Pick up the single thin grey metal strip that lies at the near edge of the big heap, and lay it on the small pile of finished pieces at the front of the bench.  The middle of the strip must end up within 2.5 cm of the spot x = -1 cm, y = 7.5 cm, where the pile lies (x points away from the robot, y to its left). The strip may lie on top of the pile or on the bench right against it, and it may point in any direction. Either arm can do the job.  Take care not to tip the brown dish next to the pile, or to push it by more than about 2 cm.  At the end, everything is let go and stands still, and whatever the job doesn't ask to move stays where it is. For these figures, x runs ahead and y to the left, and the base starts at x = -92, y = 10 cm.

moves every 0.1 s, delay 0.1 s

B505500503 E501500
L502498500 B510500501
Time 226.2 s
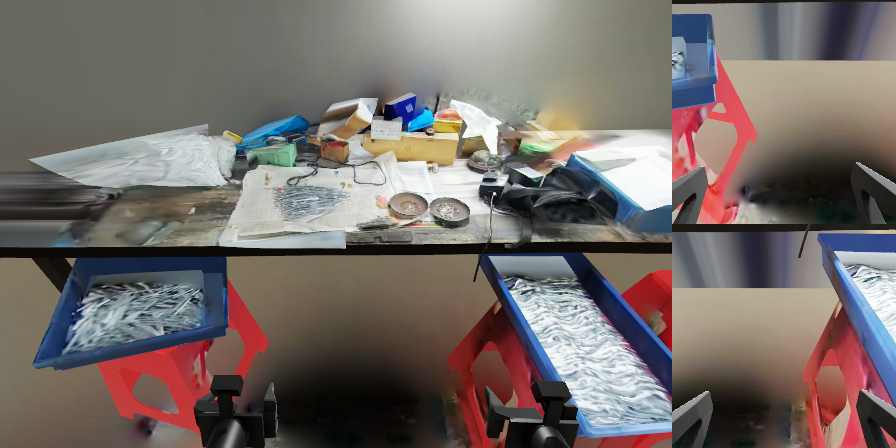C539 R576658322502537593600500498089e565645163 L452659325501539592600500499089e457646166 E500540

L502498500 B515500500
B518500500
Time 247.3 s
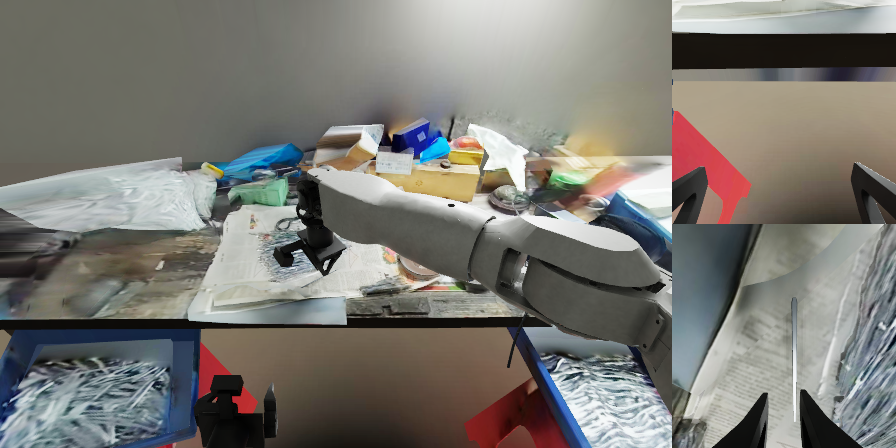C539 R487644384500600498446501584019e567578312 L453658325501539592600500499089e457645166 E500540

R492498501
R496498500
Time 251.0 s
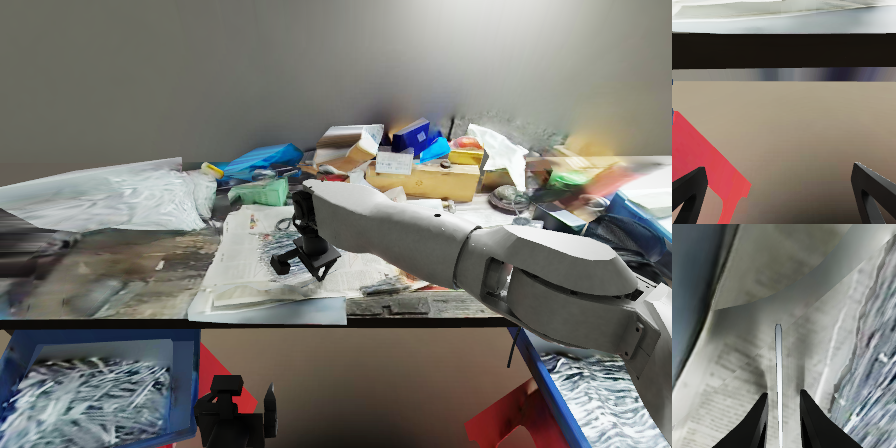C539 R485650385500600500445500583019e563581311 L453658325501539592600500499089e457645166 E500540

R498507498
R499507498
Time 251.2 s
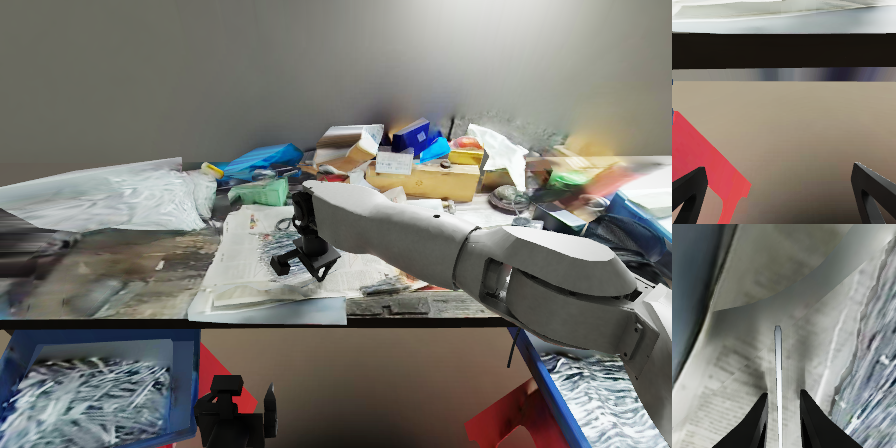C539 R485651385500600500445500583020e563581311 L453658325501539592600500499089e457645166 E500540

R500500500
hold
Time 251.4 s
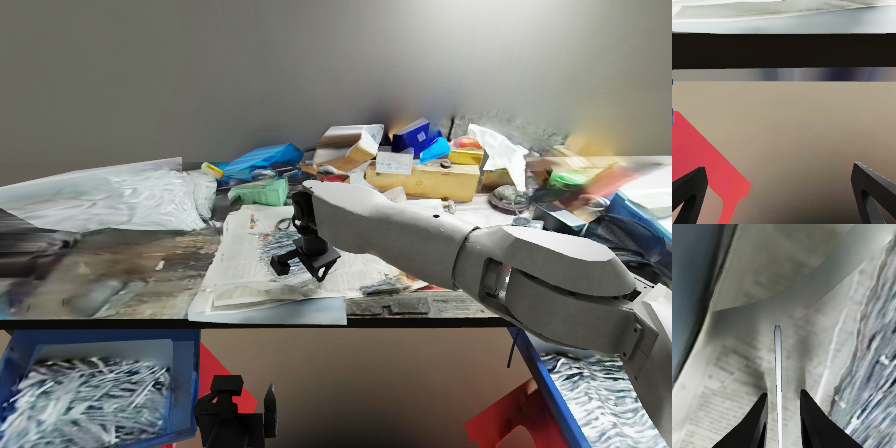C539 R485651385500600499444500583020e562581311 L453658325501539592600500499089e457645166 E500540

hold
R499502499
R499502499
R499502499
R500503499
R500503500
R500504500
R500505500
R500504500
R500505499
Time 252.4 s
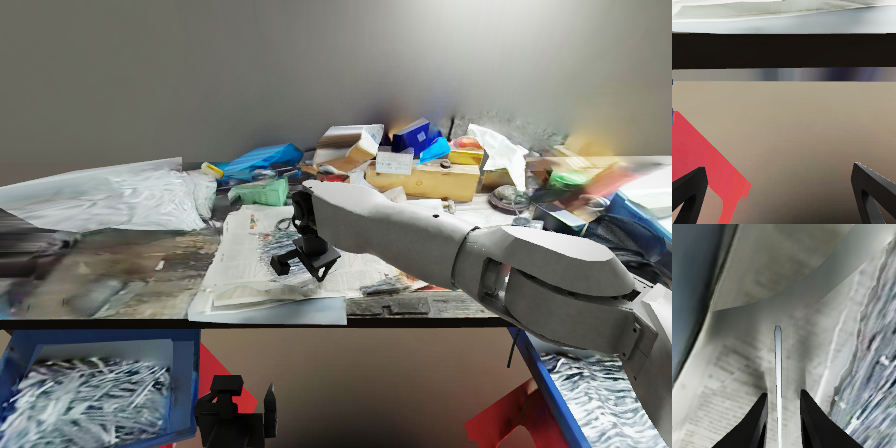C539 R485651385500600499444501583020e562581311 L453658325501539592600500499089e457645166 E500540

R500505500
R500506500
R500500500
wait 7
R500501500500500500495
R500502500500500500495
R500502500500500500493
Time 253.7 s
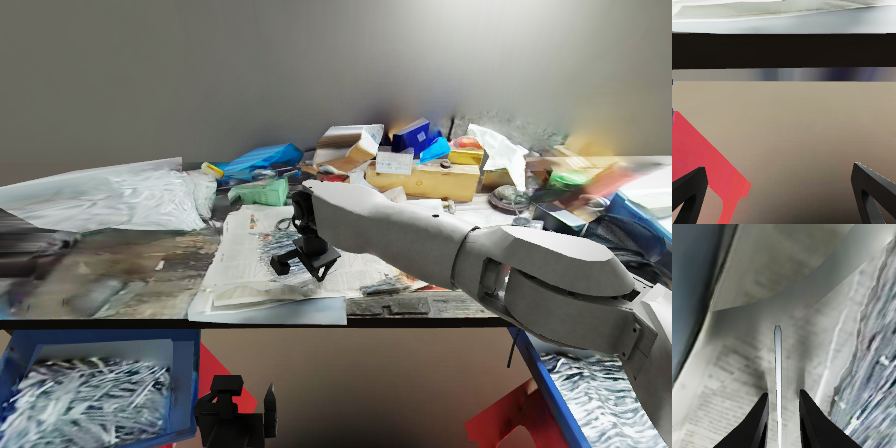C539 R484651385500600499444501583017e562581311 L453658325501539592600500499089e457645166 E500540

R500501500500500500493
R500501500500500500494
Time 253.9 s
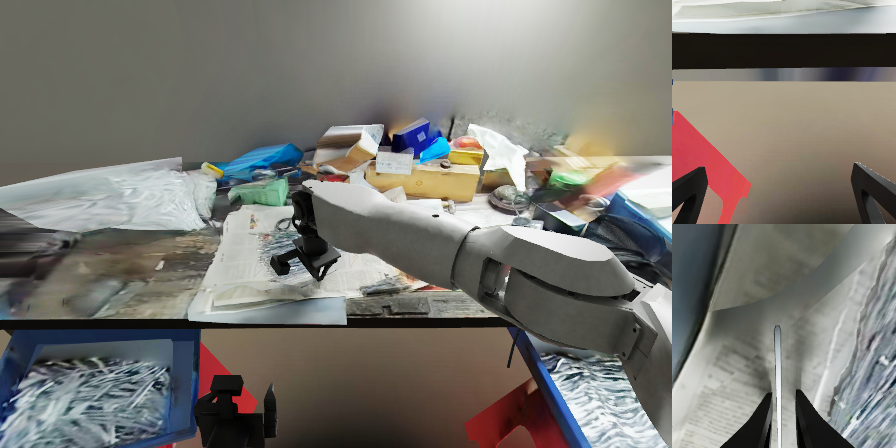C539 R484651385500600499444500583012e562581311 L453658325501539592600500499089e457645166 E500540

R500501499500500500495
R500501499500500500495
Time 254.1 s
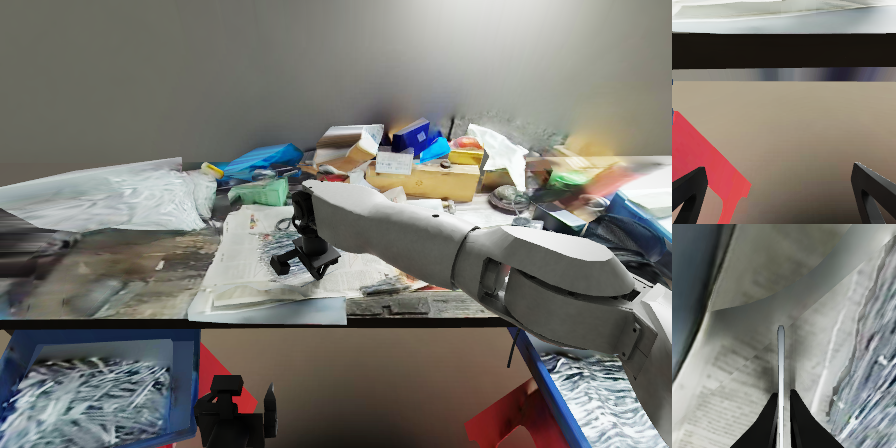C539 R484651385500600499444500583006e562581311 L453658325501539592600500499089e457645166 E500540

R500501500500500500495
hold
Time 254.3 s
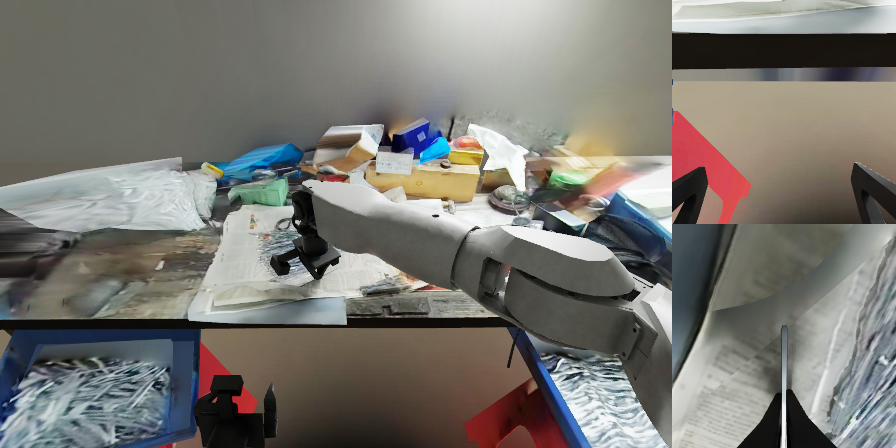C539 R484651385500600499444500583003e562581311 L453658325501539592600500499089e457645166 E500540

hold
hold
R500501500500500500506
R500502500
R500502500
R501503500
R500500500
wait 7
R500499500
R500497500
R500495500
R500493500
R502489500
R503485499
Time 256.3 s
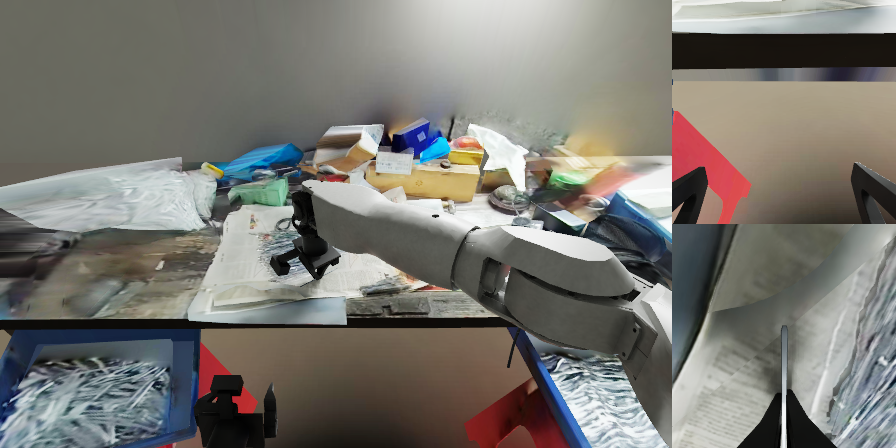C539 R484651385500600499444500583003e562581311 L453658325501539592600500499089e457645166 E500540

R512484498500502500500
R520483499500505500500
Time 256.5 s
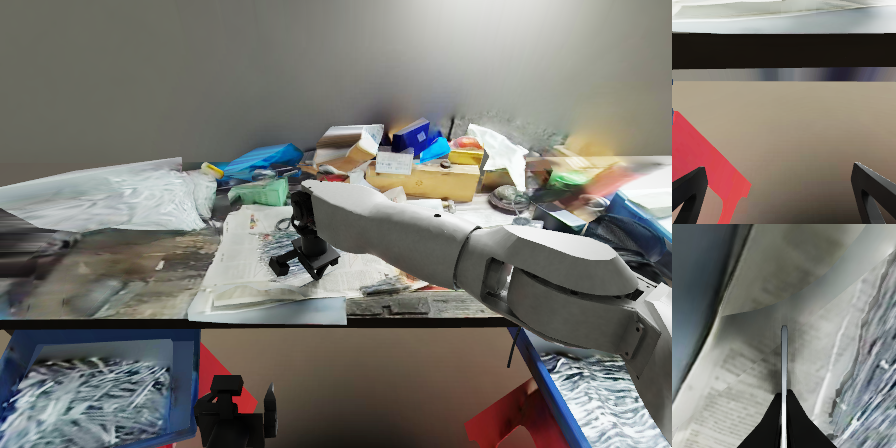C539 R484649384500600500444500583003e564581311 L453658325501539592600500499089e457645166 E500540

R530484498499507500500
R535487497499508499500
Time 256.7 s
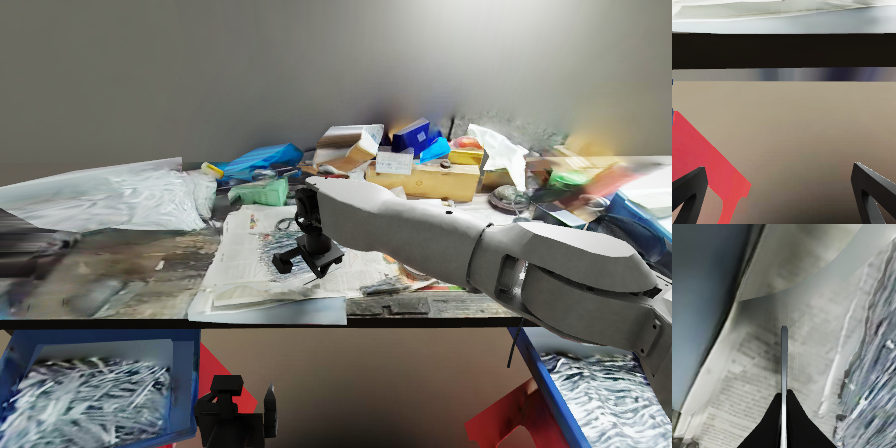C539 R488647383499600500446500584003e569580311 L453658325501539592600500499089e457645166 E500540

R540490496499509499500
R540491495499509500500
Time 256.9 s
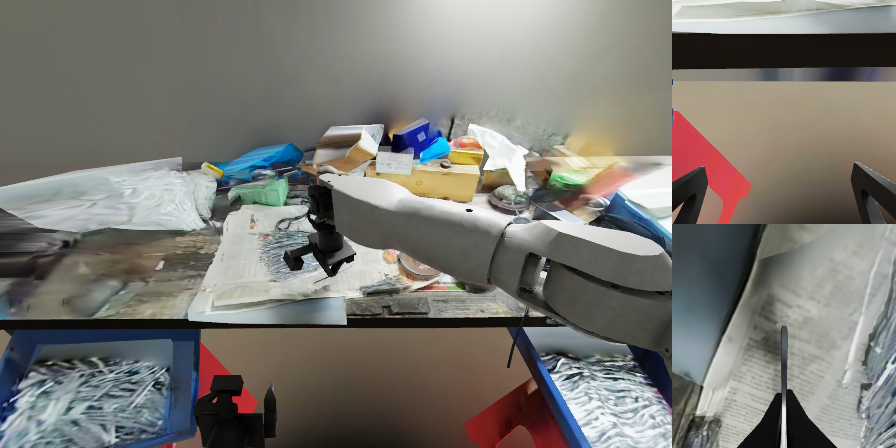C539 R495646382500600500451500587003e575579311 L453658325501539592600500499089e457645166 E500540

R540493494499509500500
R537495494499508500500
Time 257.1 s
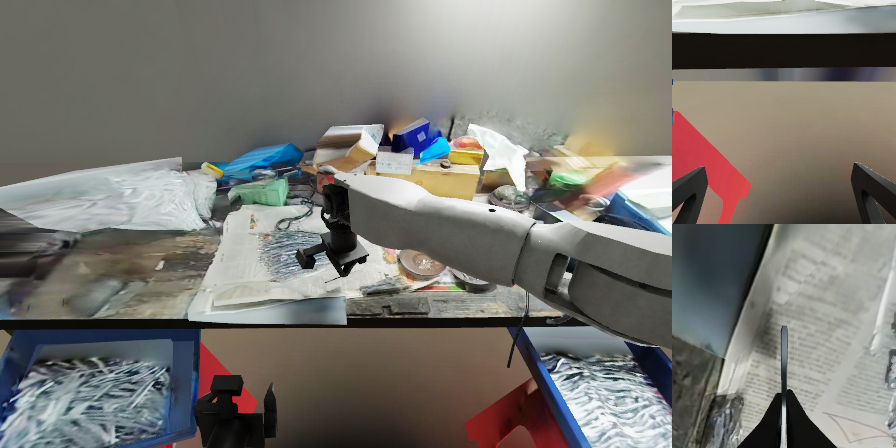C539 R502644381500600500457500590003e583579310 L453658325501539592600500499089e457645166 E500540

R526497495499505500500
R519498496499505500500
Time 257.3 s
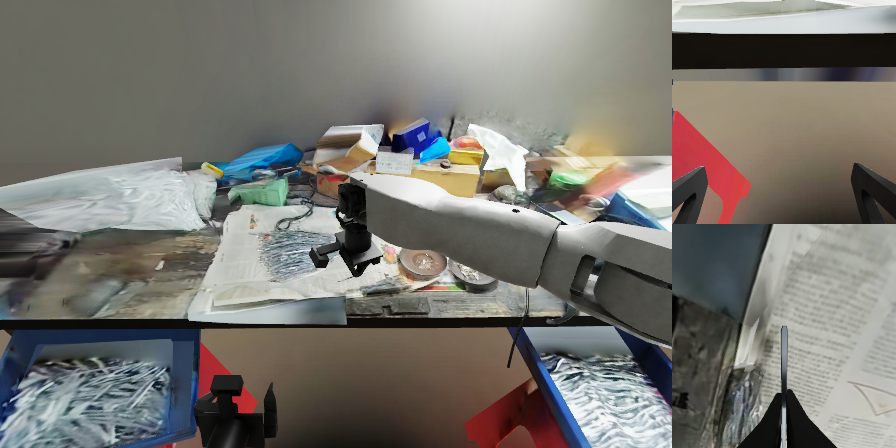C539 R509644381501600500461500592003e589579309 L453658325501539592600500499089e457645166 E500540

R516499495499505500500
R513500494499504501500
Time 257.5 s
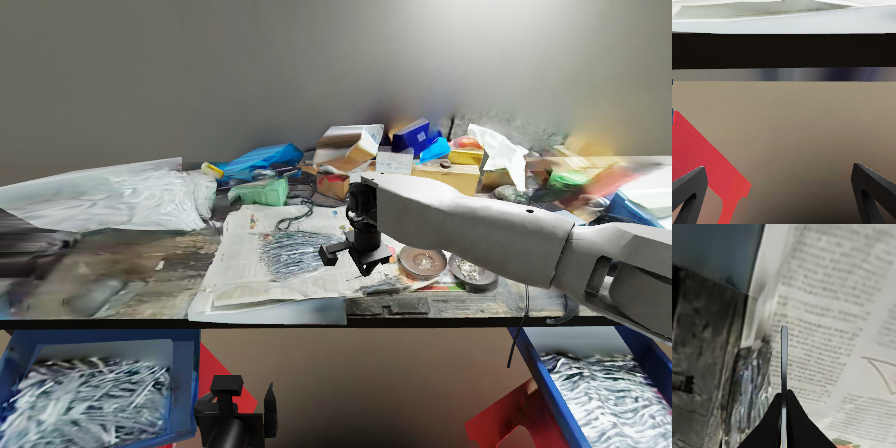C539 R513644381501600500465500594003e593578308 L453658325501539592600500499089e457645166 E500540

R513500495499504501500
R511500497499503500500
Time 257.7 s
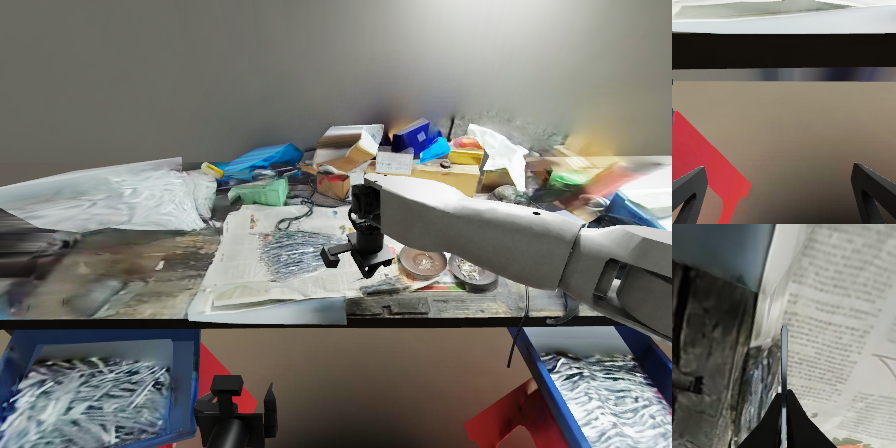C539 R514644379500600500466500594003e595579307 L453658325501539592600500499089e457645166 E500540

R508500498499503500500e507495499
R505501497499504500500e505496500
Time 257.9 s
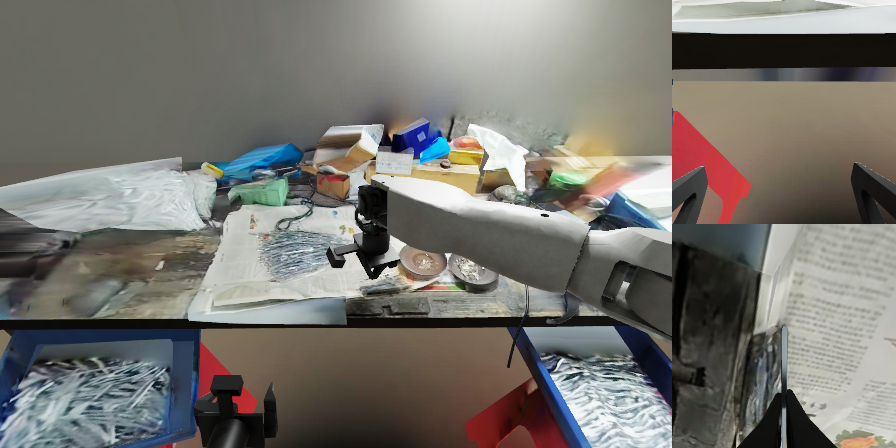C539 R517645379500600500469500595003e597579307 L453658325501539592600500499089e457645166 E500540

R505501497499504500500
R505499498499504500500
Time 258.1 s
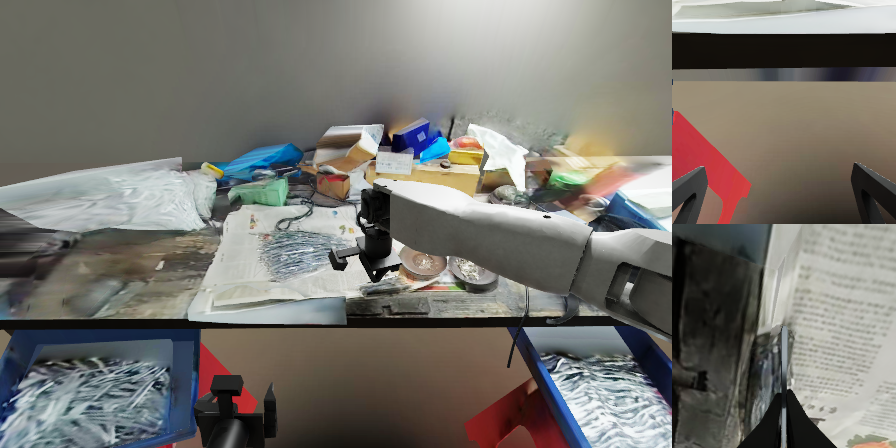C539 R518647378501600499471501596003e598579306 L453658325501539592600500499089e457645166 E500540

R505500498499504501500
R506500498499503501500
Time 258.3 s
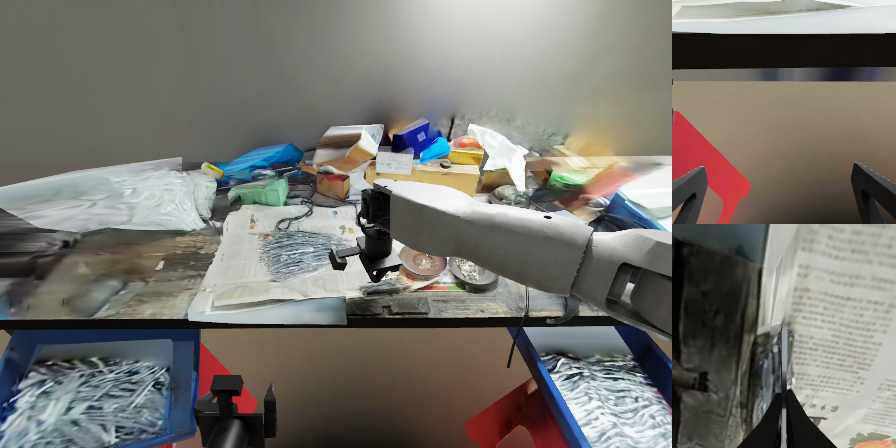C539 R519647378500600500474500596003e598579306 L453658325501539592600500499089e457645166 E500540

R503499498
R501499498
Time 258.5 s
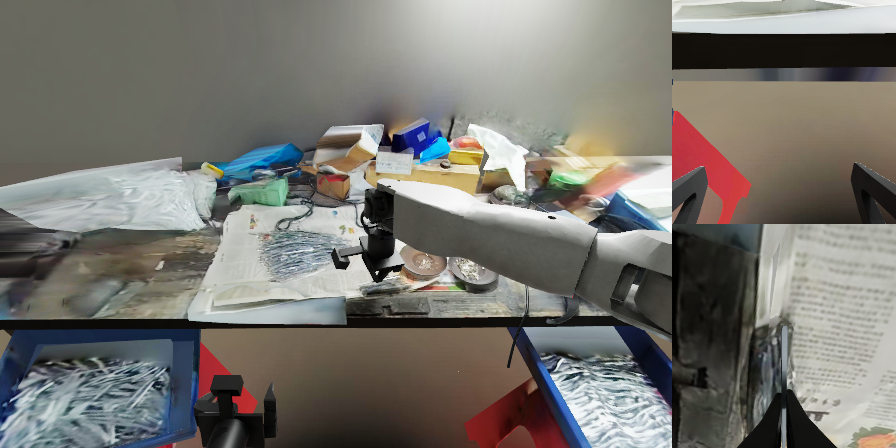C539 R520647379500600500475500597003e599579306 L453658325501539592600500499089e457645166 E500540

R499497498
R499497498
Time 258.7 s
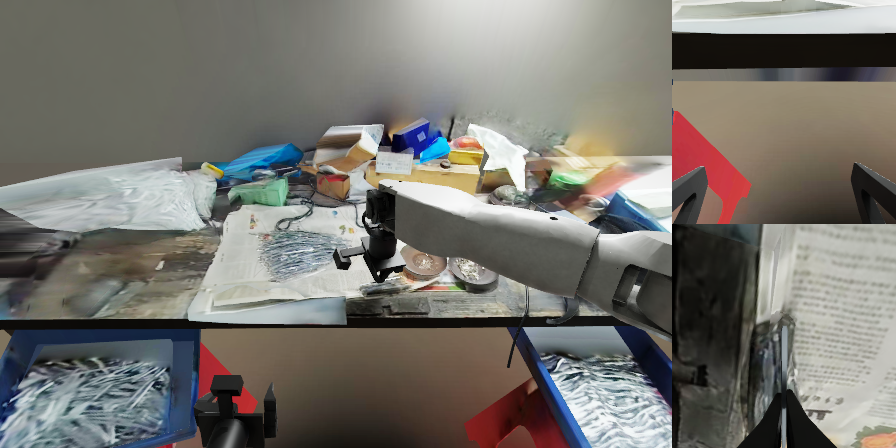C539 R520647378500600500476500597003e599579306 L453658325501539592600500499089e457645166 E500540

R498497498
R498497498
R498497498
R499497498
R499497498
R499498499
R499498499
R499498499
R500498499
R500498499
R500498499
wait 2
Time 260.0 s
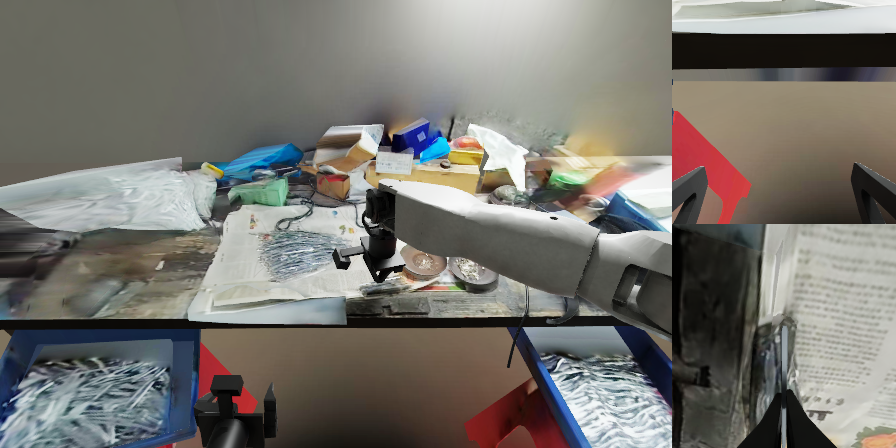C539 R520647378500600499476501597003e599579306 L453658325501539592600500499089e457645166 E500540

hold
R499501499
R499503499500501499500
R499504500
R500505500
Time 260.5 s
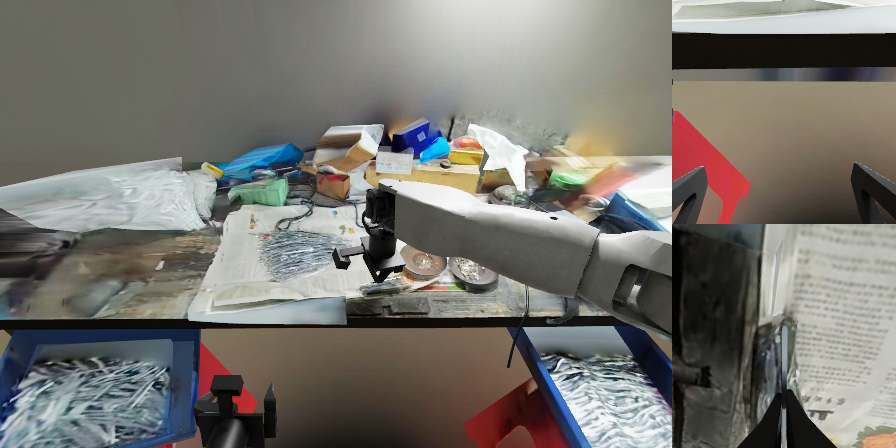C539 R520647378500600499477501597003e599579306 L453658325501539592600500499089e457645166 E500540

R499505500
R500507499
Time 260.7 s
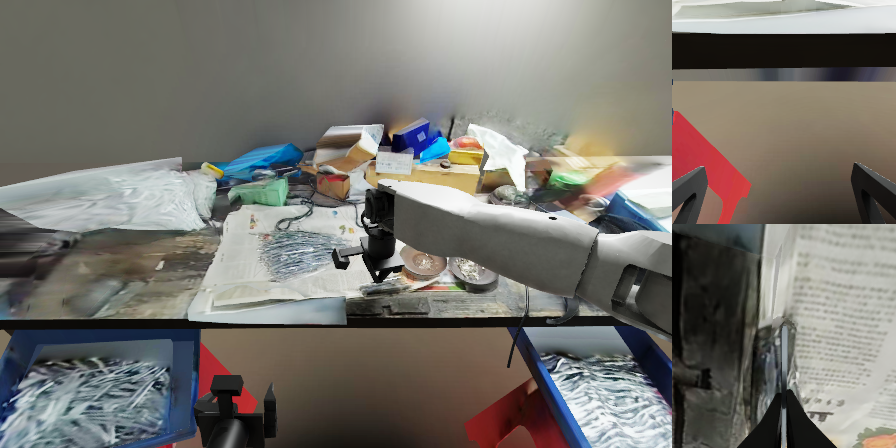C539 R520647378500600499477501597003e599580306 L453658325501539592600500499089e457645166 E500540

R500507500
R500507500
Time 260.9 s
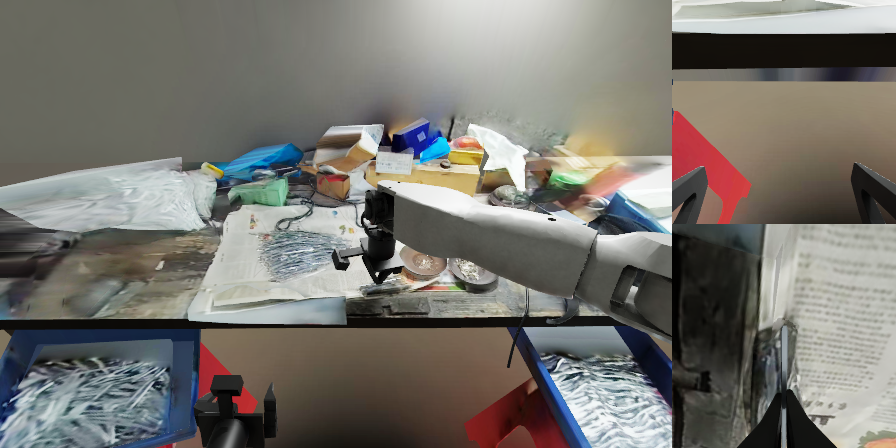C539 R520648378500600499477501597003e599580306 L453658325501539592600500499089e457645166 E500540

R500507500
R500507499
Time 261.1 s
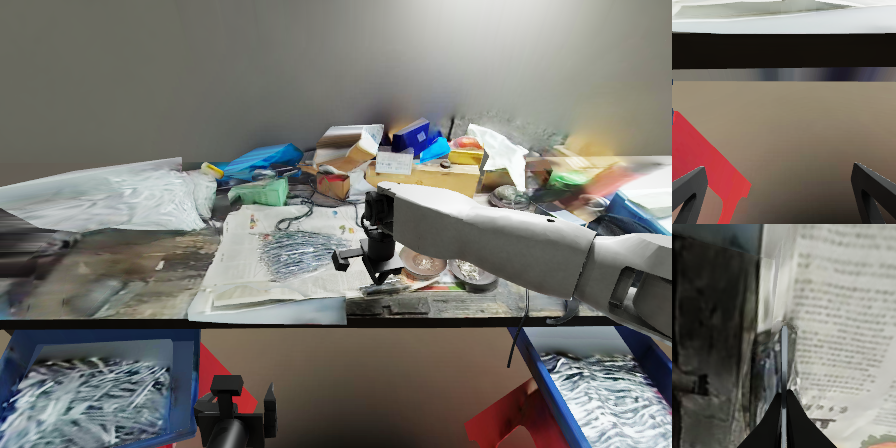C539 R520648378500600499477501597003e599580306 L453658325501539592600500499089e457645166 E500540

R500507500
R500507500
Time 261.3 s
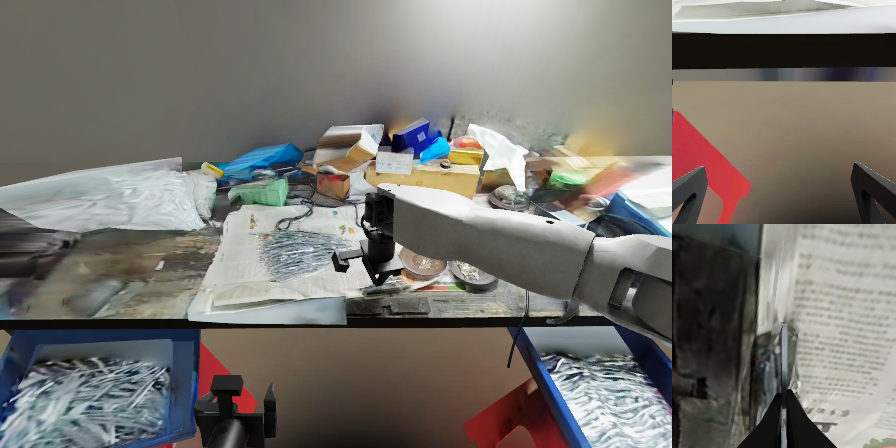C539 R520649378500600499477501597003e599581305 L453658325501539592600500499089e457645166 E500540

R500507500
R500500500
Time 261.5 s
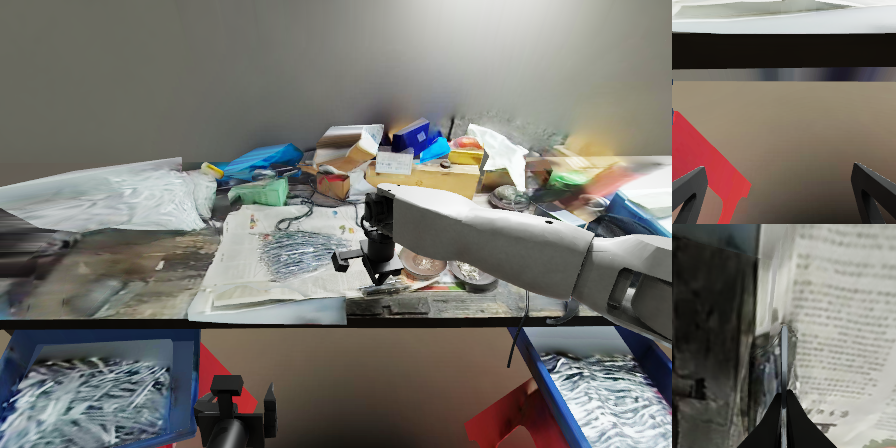C539 R519649378500600499477501597003e598581306 L453658325501539592600500499089e457645166 E500540

hold
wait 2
R500501501500500500517
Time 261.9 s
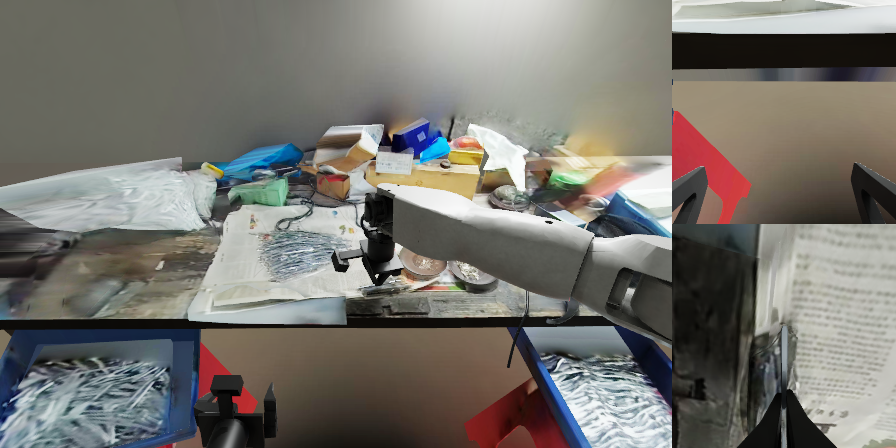C539 R519649378500600499477501597003e598581306 L453658325501539592600500499089e457645166 E500540

R501501500500500500517
R500501500500500500512
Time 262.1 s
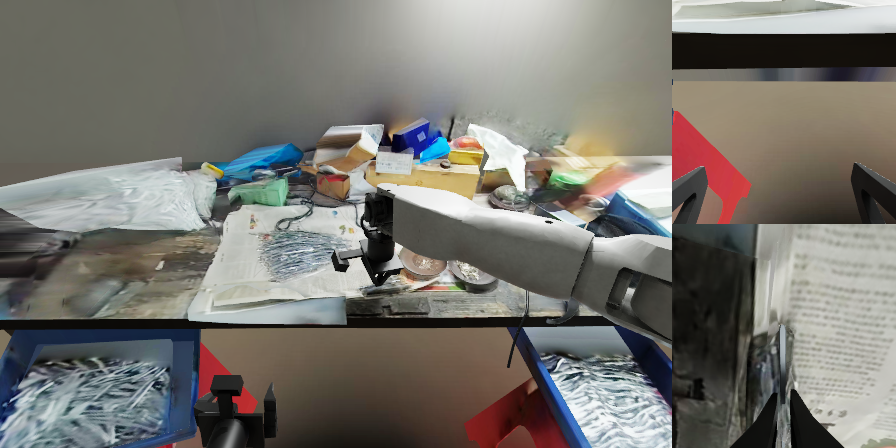C539 R519649378500600499478501597013e598581306 L453658325501539592600500499089e457645166 E500540

hold
hold
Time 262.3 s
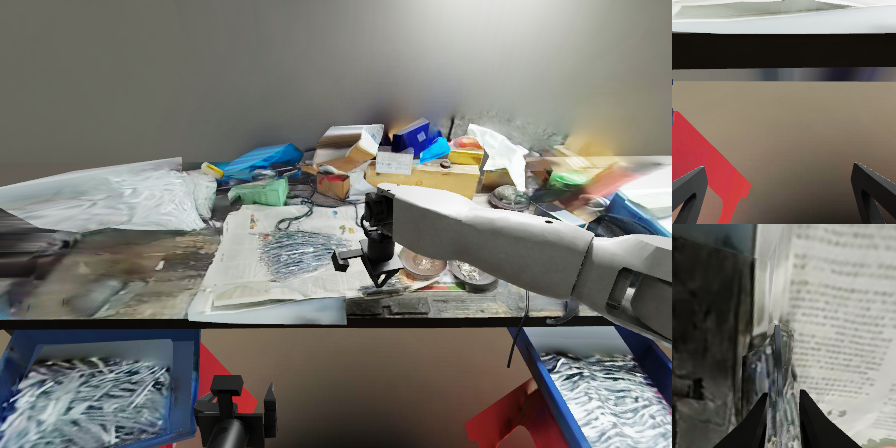C539 R519649378500600499478501597019e598581306 L453658325501539592600500499089e457645166 E500540

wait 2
R500498500
R500495500
R501482498
R503470498
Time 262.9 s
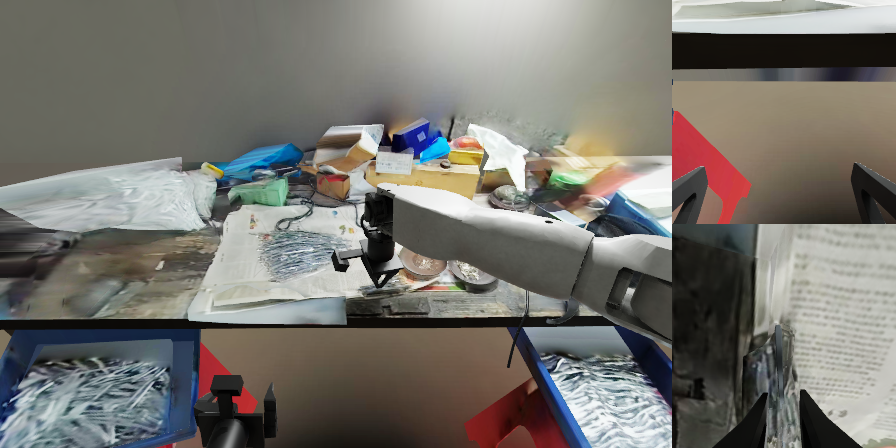C539 R519649378500600498477501597019e598580306 L453658325501539592600500499089e457645166 E500540

R504457497
R507449500
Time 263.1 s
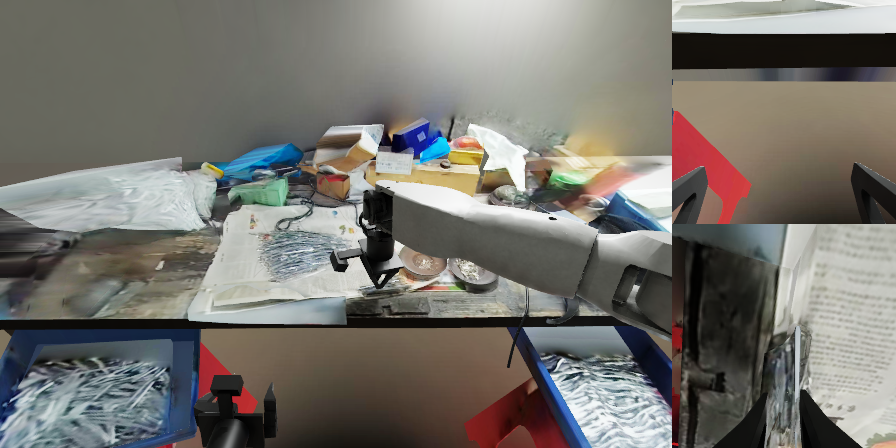C539 R519644376501600497476503597019e600578306 L453658325501539592600500499089e457645166 E500540

R506465501
R503485503
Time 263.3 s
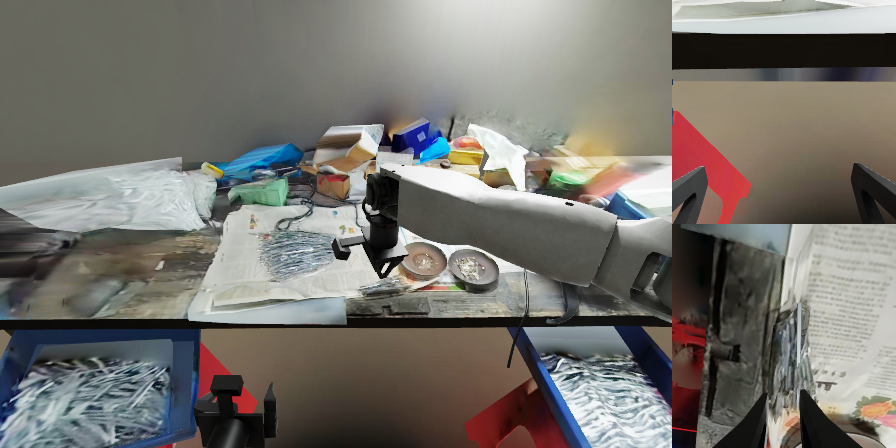C539 R520635376500600498476502597019e602574306 L453658325501539592600500499089e457645166 E500540

R500497501
R500504498
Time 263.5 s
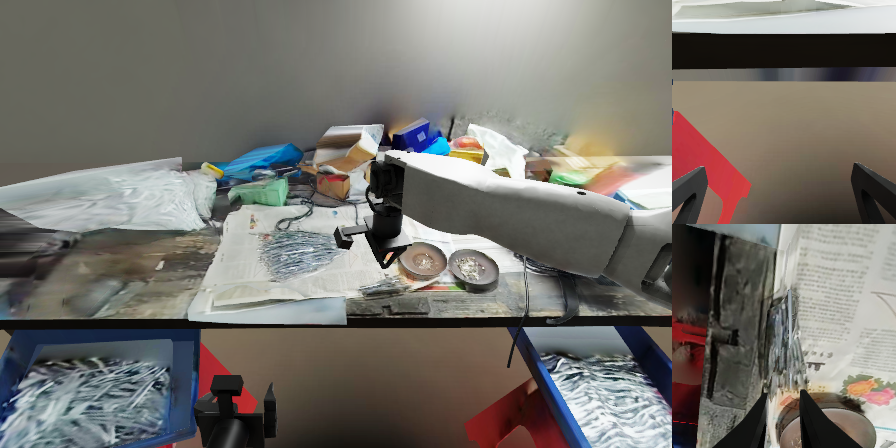C539 R521632377500600500477500597019e603572306 L453658325501539592600500499089e457645166 E500540

R499502499
hold
